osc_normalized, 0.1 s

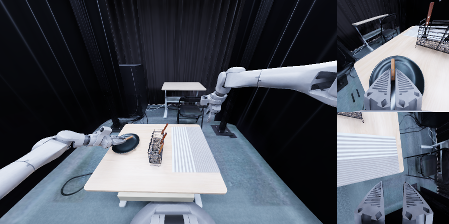R 666 -286 218, 36 -2 -93, 92 -15 36, 73. L 576 380 62, 61 -48 -63, -72 -67 -18, 14. Base. Camera 37 25 626, 87 0 -50, 0 -100 0

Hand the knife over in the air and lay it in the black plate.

[0.000, 0.000, 0.000, 0.000, 0.000, 0.000, -0.24, -0.003, 0.001, -0.015, -0.006, 0.000, 0.002, 1.00, 0.000, 0.000, 0.000]
